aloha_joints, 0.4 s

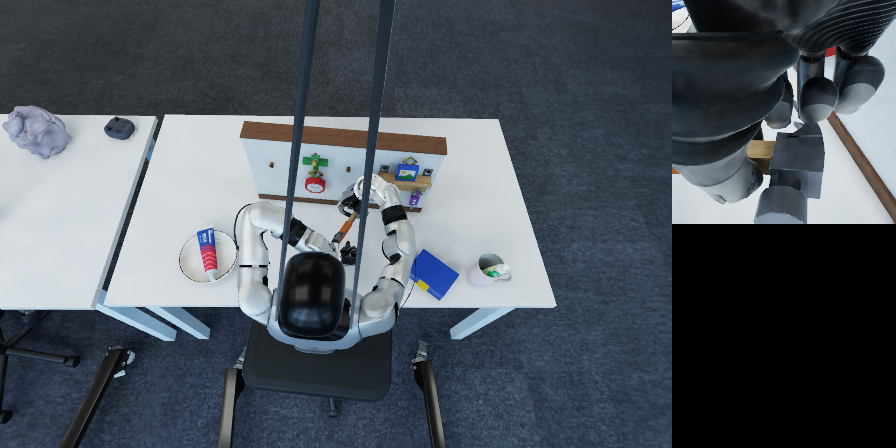R joints -71 -30 44 46 -18 -47 72, 331 -72 157, -54 -14 -83, 38 84 -39, 13, tips -41 79 126, -38 105 126, -32 75 77, -47 78 73, -57 81 60. L joints -103 25 -91 -32 70 -39 -39, 248 -50 170, 98 3 -21, -18 -47 -87, 37, tips 12 72 133, 10 123 131, 14 81 76, 29 84 75, 42 84 66. Camera -196 -47 1057, 48 3 -88, 9 -100 2
[-1.804, 0.442, -1.596, -0.554, 1.225, -0.680, -0.673, 0.44, 0.012, 0.072, 0.133, 0.010, 0.123, 0.131, 0.014, 0.081, 0.076, 0.029, 0.084, 0.075, 0.042, 0.084, 0.066, -1.234, -0.524, 0.759, 0.799, -0.306, -0.825, 1.254, 0.15, -0.041, 0.079, 0.126, -0.038, 0.105, 0.126, -0.032, 0.075, 0.077, -0.047, 0.078, 0.073, -0.057, 0.081, 0.060]

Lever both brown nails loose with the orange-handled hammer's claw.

[-1.804, 0.442, -1.596, -0.554, 1.225, -0.680, -0.673, 0.43, 0.012, 0.072, 0.133, 0.010, 0.123, 0.131, 0.014, 0.081, 0.076, 0.029, 0.084, 0.075, 0.042, 0.084, 0.066, -1.233, -0.538, 0.740, 0.774, -0.292, -0.814, 1.245, 0.00, -0.041, 0.079, 0.126, -0.038, 0.105, 0.126, -0.032, 0.075, 0.077, -0.047, 0.078, 0.073, -0.057, 0.081, 0.060]
